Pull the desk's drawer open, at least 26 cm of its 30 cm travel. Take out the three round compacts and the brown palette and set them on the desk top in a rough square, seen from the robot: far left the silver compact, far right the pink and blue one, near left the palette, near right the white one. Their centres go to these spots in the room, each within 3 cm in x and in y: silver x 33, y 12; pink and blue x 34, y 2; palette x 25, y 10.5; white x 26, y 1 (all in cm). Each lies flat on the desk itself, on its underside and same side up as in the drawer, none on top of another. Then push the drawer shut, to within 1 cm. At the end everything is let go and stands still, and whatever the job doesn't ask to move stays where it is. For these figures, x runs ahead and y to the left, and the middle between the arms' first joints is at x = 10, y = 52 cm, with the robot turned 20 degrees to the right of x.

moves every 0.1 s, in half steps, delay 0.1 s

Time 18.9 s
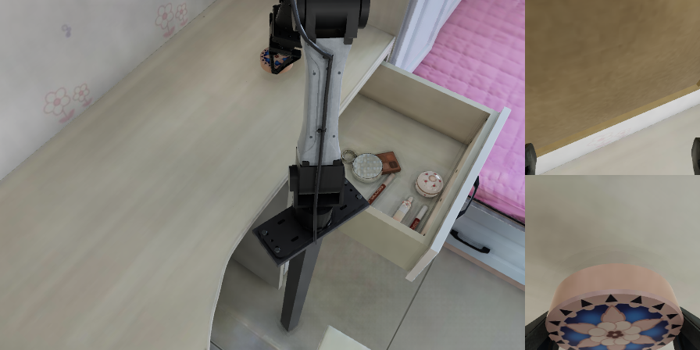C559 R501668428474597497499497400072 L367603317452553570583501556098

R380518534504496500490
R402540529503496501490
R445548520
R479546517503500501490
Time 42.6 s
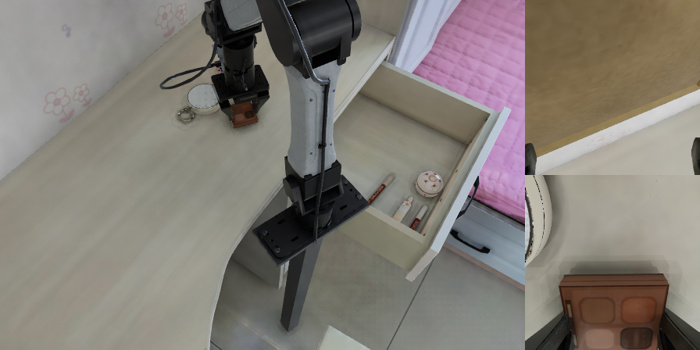C559 R491681399501600499595500532054 L367603317452553570583501556098

R500500496
hold
hold
hold
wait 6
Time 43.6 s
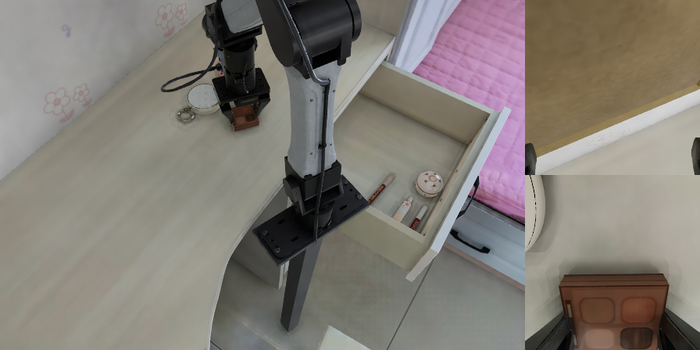C559 R491681398501600499595500532054 L367603317452553570583501556098

hold
R499498503501500502533
R499498503501500502533
R499498503500500500525
hold
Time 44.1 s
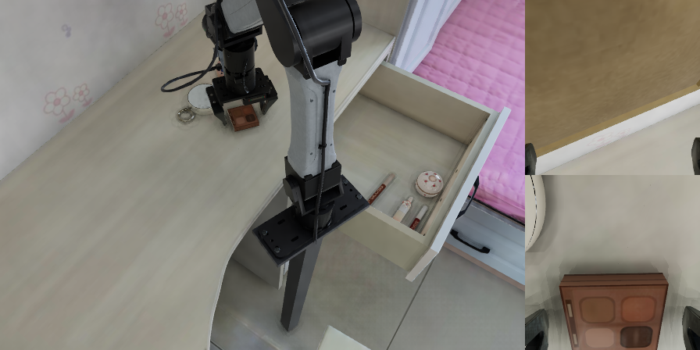C559 R491681398501600499595500532085 L367603317452553570583501556098

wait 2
R493458514508500503500
R486416525514500507500
R509394529514498507500
R532392530510496504500
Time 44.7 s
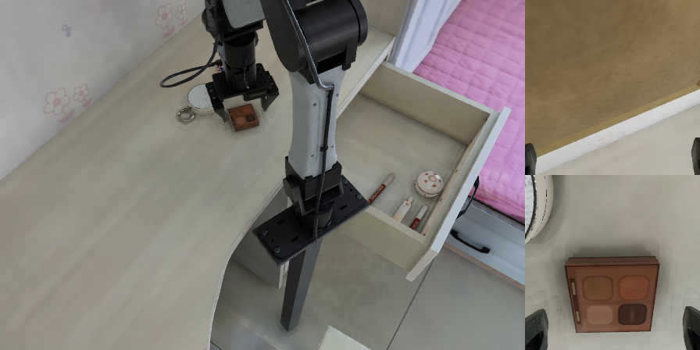C559 R491672399499600502595500532085 L367603317452553570583501556098

R587436512501490497490
R624474503495484493489
R645506484487476490495
R654530459477468486500
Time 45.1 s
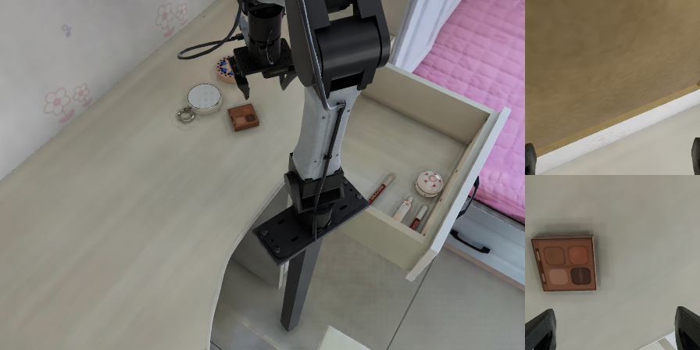C559 R508664400500600501595500531075 L367603317452553570583501556098

R655534457474464485500
R656526465478464487500
R658518470480462489500
R660518468478462489500
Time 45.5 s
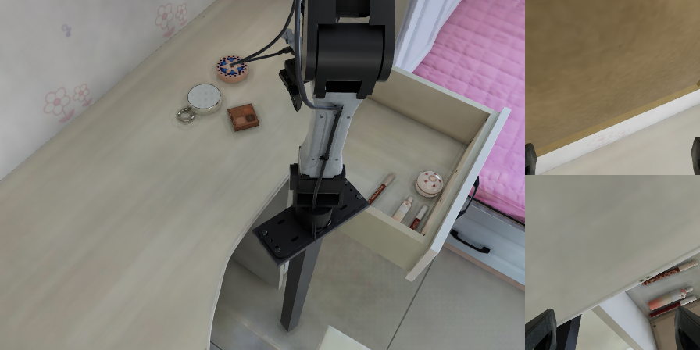C559 R533667396506600493592497539075 L367603317452553570583501556098

R657524467477462490500
R657524473477462490500
R658528486481462490500
R661532493485462489500
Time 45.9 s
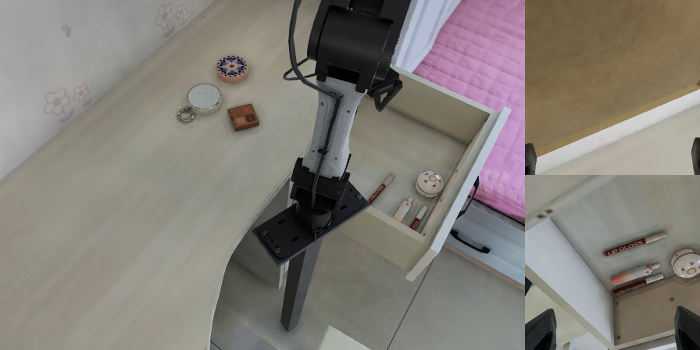C559 R558672390510598484587499549075 L367603317452553570583501556098

R653552490483464490500
R644568487479466491500
R622592487477466492500
R606610489477468492500
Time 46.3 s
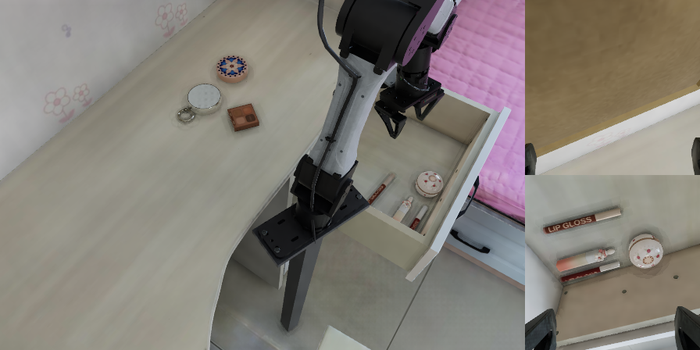C559 R581683390518597482580496560075 L367603317452553570583501556098

R588624484478472494500
R580632480479476496500
R564616472481482497500
R550600469485488500500
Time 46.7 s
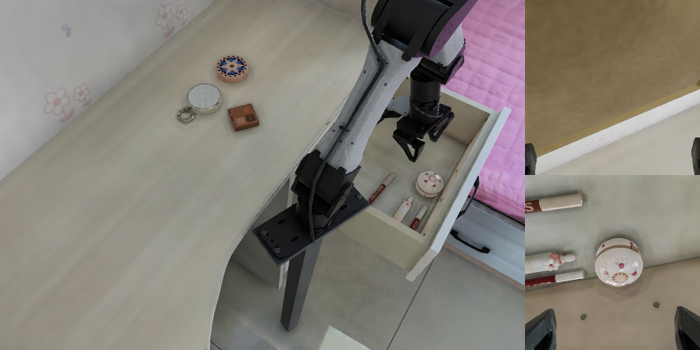C559 R593705389524595478573498568075 L367603317452553570583501556098

R531560476489492500500
R522530485491496499500
R516512491493496499500
R515508494495498498500
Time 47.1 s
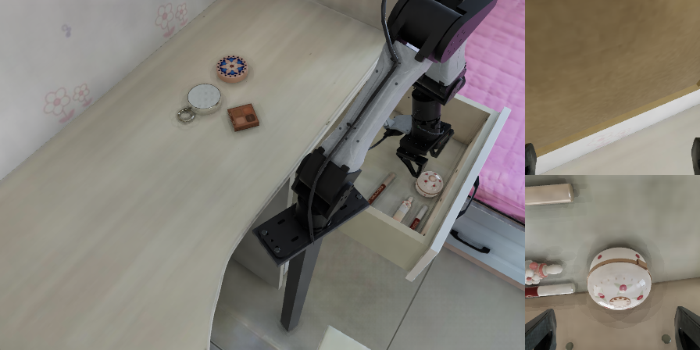C559 R595711387524594476571500570075 L367603317452553570583501556098

R515510494
R513510495
R510510494
R506506493
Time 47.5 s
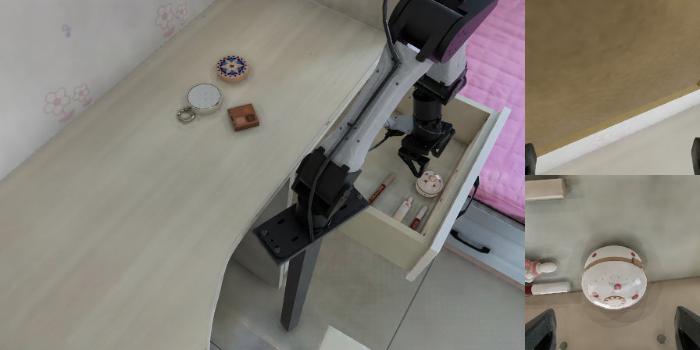C559 R596712387524594475571500571075 L367603317452553570583501556098

R505502496
R502500499
hold
hold
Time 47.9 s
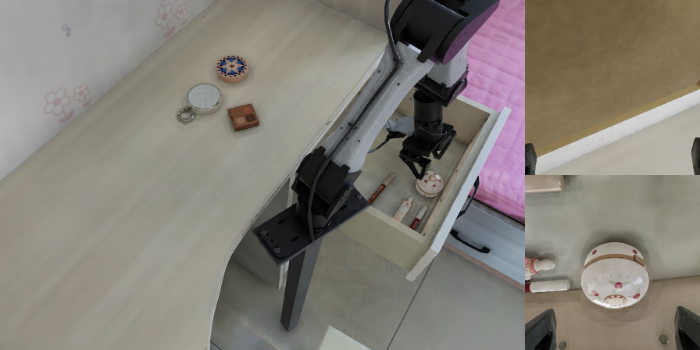C559 R597712386525593474571501571075 L367603317452553570583501556098

hold
R504512494
R511524489
R513538484
R510544483
R509546485
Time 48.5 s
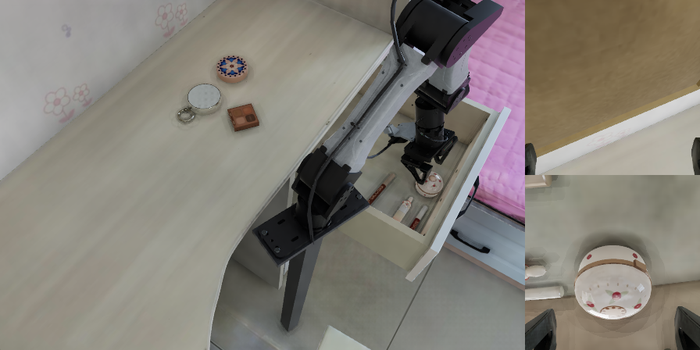C559 R599717384525593475571500570075 L367603317452553570583501556098

R510548487
R510542487
R508538488
R503522492
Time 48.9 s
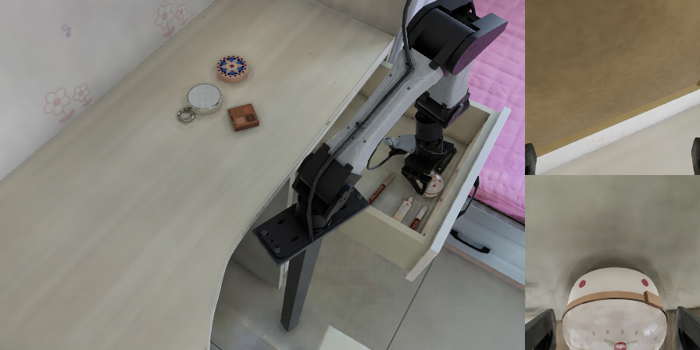C559 R601725382525593474571500570075 L367603317452553570583501556098

R501510497
hold
hold
hold
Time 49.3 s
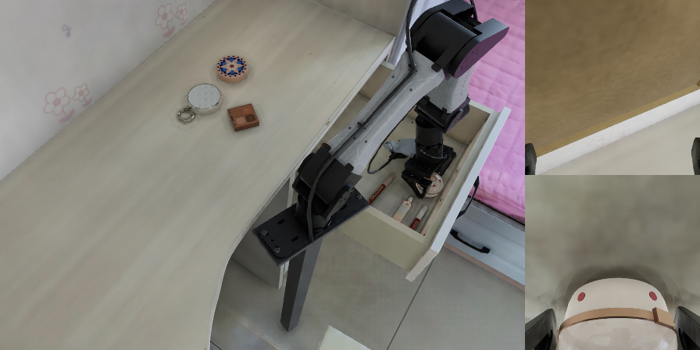C559 R602726382525593474571501571075 L367603317452553570583501556098

hold
R498500501501500502460
R498500501501500502460
R498500501501500502460
R498500501500500500460
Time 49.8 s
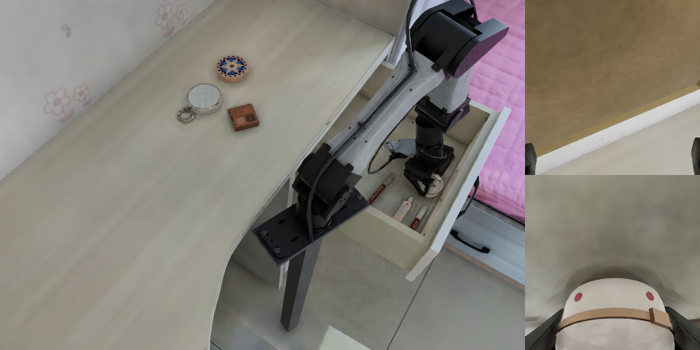C559 R602726382525593474571501571059 L367603317452553570583501556098

R498500501500500500460
hold
R492462507502498499490
R485426517
R469380524503502497490
R460348529506506493490
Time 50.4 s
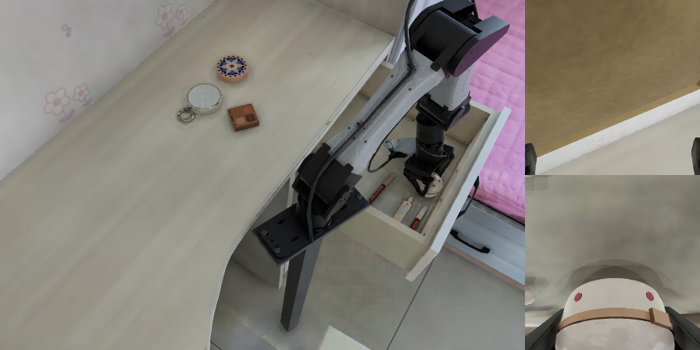C559 R599720381522593472570505571059 L367603317452553570583501556098

R457340533508512493490
R457348528506518493490
R447358530506522493490
R442358543509522490490
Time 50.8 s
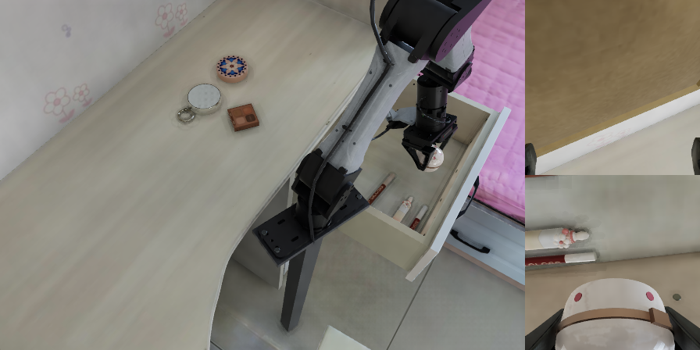C559 R590696383518593468573509567059 L367603317452553570583501556098

R425364561514520486490
R407374570516522485490
R385400573514524488490
R370422574515526490490
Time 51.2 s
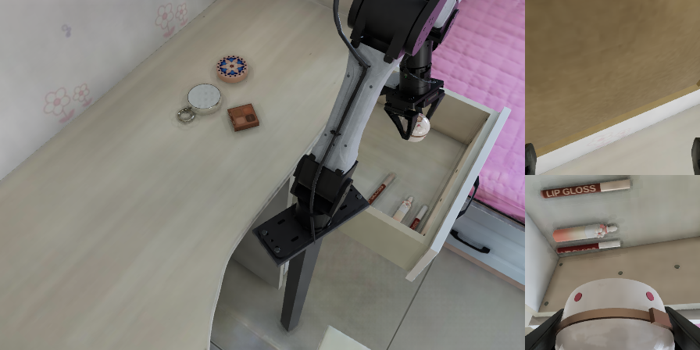C559 R575676391519592466577508564059 L367603317452553570583501556098

R360444574516528491490
R354456572517530493490
R350466572515530494490
R347476569513532495490
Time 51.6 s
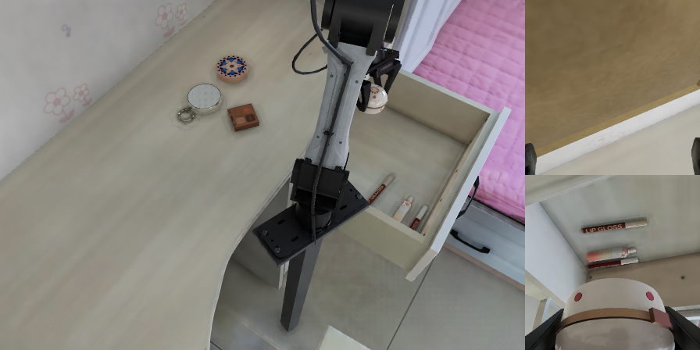C559 R552669402520592467580504560059 L367603317452553570583501556098

R343488566510532498490
R341496560506532500490
R340496558506532500490
R340494558504532500490
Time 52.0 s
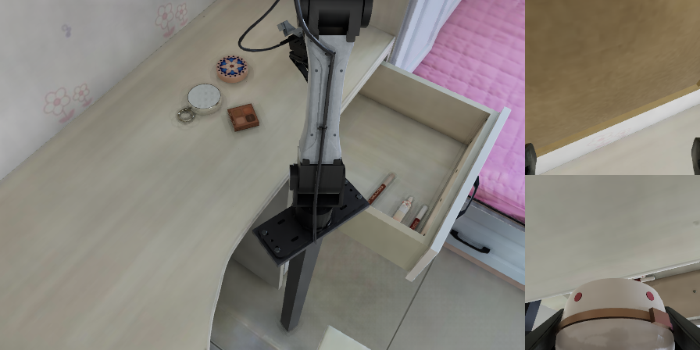C559 R527668414520593468585501553059 L367603317452553570583501556098

R356514550504530500490
R373536543504528500490
R419552518500524500490
R456556503500520500490
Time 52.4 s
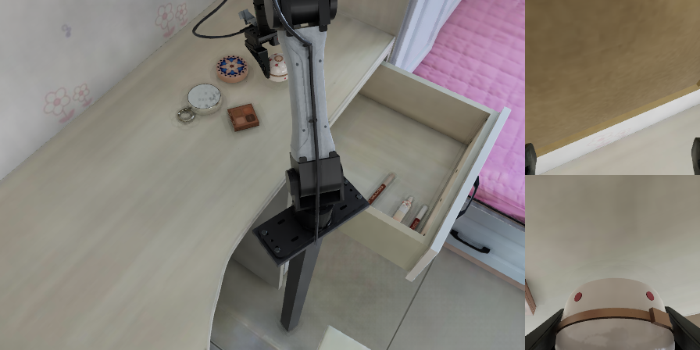C559 R507673422517593467589500545059 L367603317452553570583501556098

R480546499501516502490
R492540490498510501490
R494530481494506500490
R496520480494506500490
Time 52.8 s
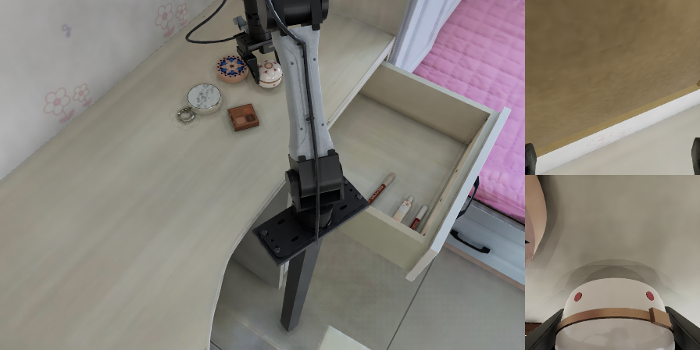C559 R505679424515594469591499541059 L367603317452553570583501556098

R495510483496504500490
R496508484
R496508484496504500490
R496506484
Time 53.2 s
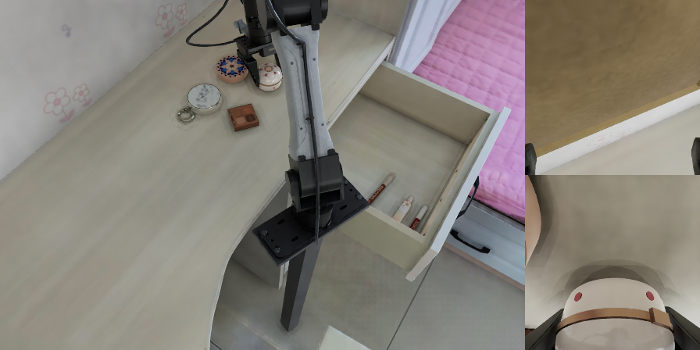C559 R505680423515594468591499541059 L367603317452553570583501556098

R495504489
R494502491
R497500497
hold
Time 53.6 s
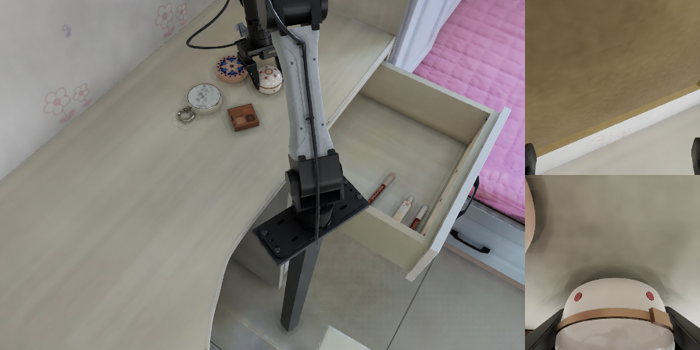C559 R505680422515593467592499539059 L367603317452553570583501556098

hold
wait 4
R498500496500500500533
R498500496500500500533
R499498498500500500525
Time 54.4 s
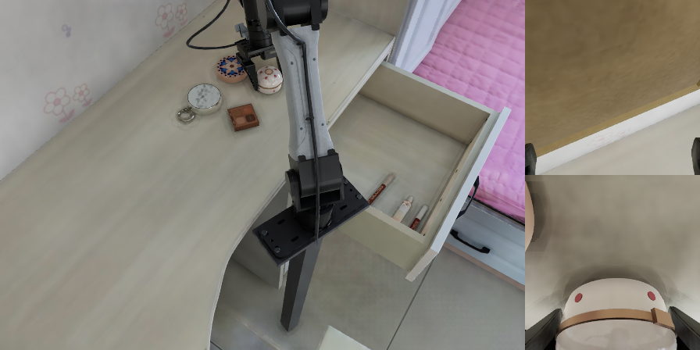C559 R505681421514593465592500538090 L367603317452553570583501556098

R499494507
R499494509
R499494509
R496458521509498501500
R492422533514498503500
R516400517518508508500
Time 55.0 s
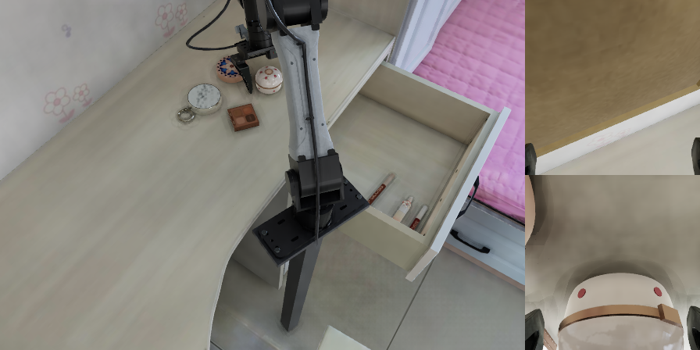C559 R504678421514593465592500538090 L367603317452553570583501556098

R541390494522518511500
R583422460522528517500
R620466434518534518500
R634510422513534521460
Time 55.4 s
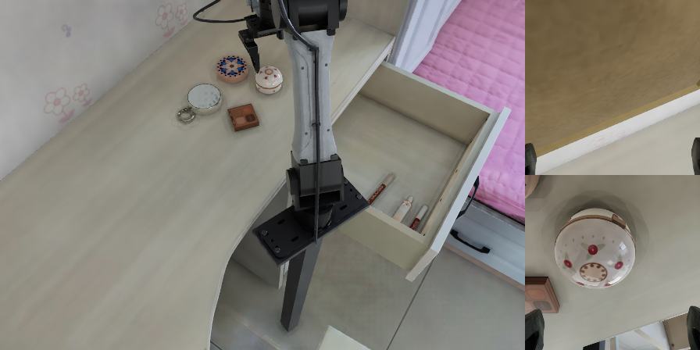C559 R515665418504597478597502525090 L367603317452553570583501556098

R628530418509530522460
R622532418511526526460
R619526421513524527460
R621518425519524527461
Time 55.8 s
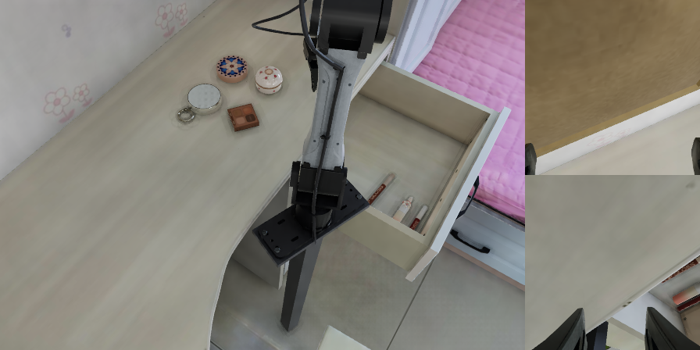C559 R538671404488598484599512503019 L367603317452553570583501556098

R620516428524522527481
R620514430526522526500
R619514432528520525500
R618518435528520525500
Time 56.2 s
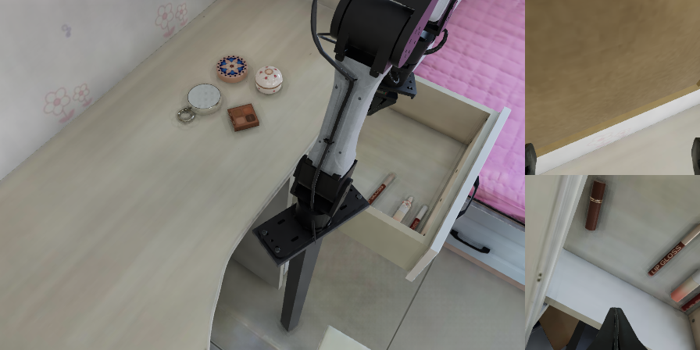C559 R561673392475597499595524483000 L367603317452553570583501556098

R619524437528520525500
R626524444529520525500
R632516447532522521500
R633516446532524520500
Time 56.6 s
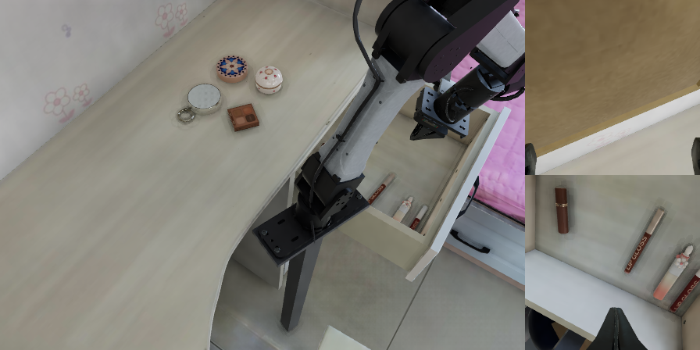C559 R583678379464592516586539469000 L367603317452553570583501556098

R633516446532524520500
R632524447531526518500
R630530447533528517500
R613552454530528516500
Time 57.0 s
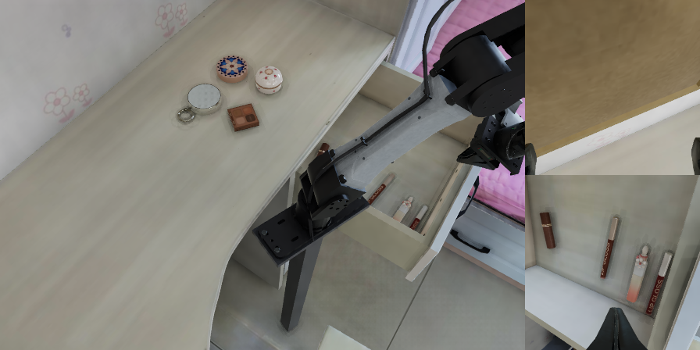C559 R605682368457584534574554459000 L367603317452553570583501556098

R599572462529528514500
R558584483527524513500
R527586498524522512500
R511554506518514508500
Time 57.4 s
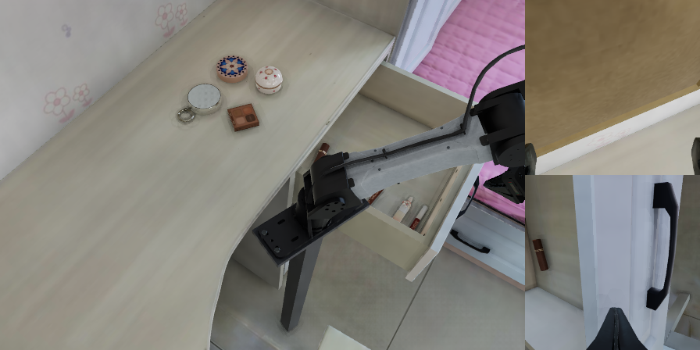C559 R616695363457576548563564456000 L367603317452553570583501556098

R511524506512508504500
R514504503508506499500
R513500499507504497500
R507504497506504500500
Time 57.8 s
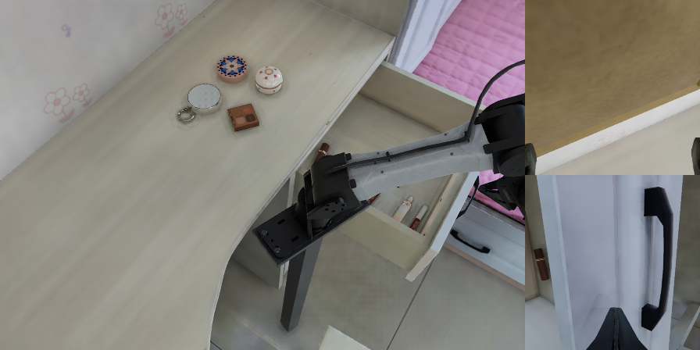C559 R616698364457574552561566456000 L367603317452553570583501556098

R507504497504504500500
R507504495
R503504497
R499504498
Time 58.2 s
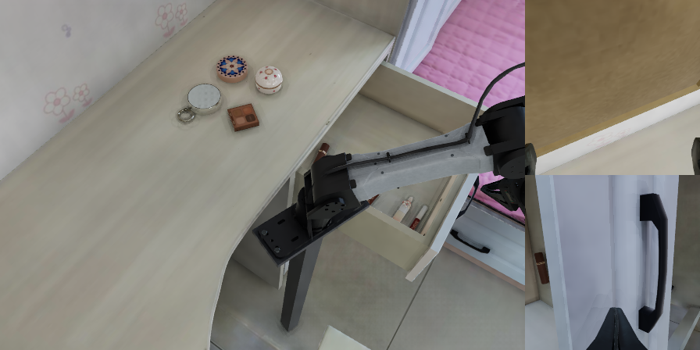C559 R618698364458573554560567456000 L367603317452553570583501556098

hold
hold
hold
hold
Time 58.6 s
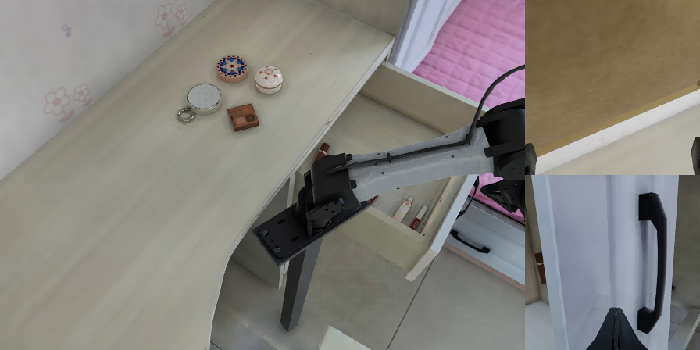C559 R617698364458573554560567457000 L367603317452553570583501556098

R483500511
R468500522
R447498534
R444480542
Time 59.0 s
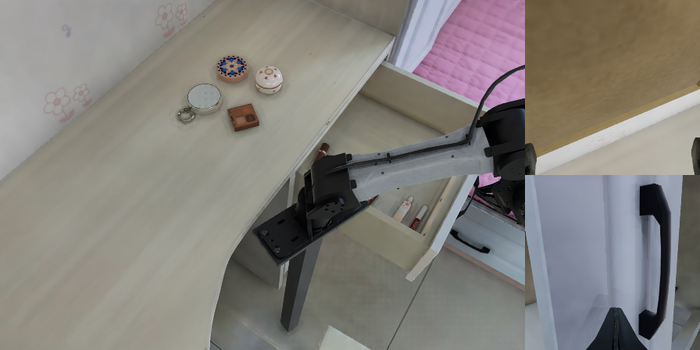C559 R612703364456571555558569457000 L367603317452553570583501556098

R433464564500500494500
R406464581
R376466600501500508500
R359468611504502516500
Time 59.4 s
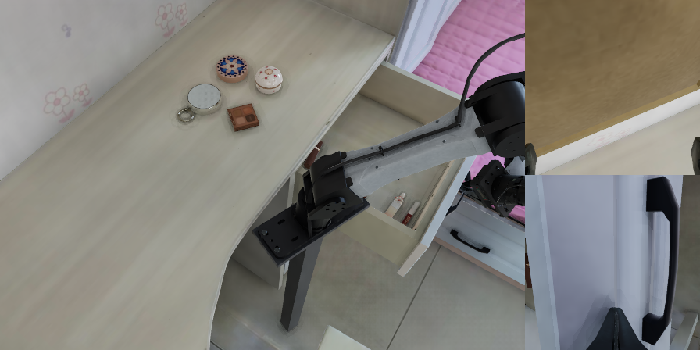C559 R604702370463577551566561455000 L367603317452553570583501556098

R355468615507504517500
R358468612509506516500
R362468608509508516500
R365468602508510514500
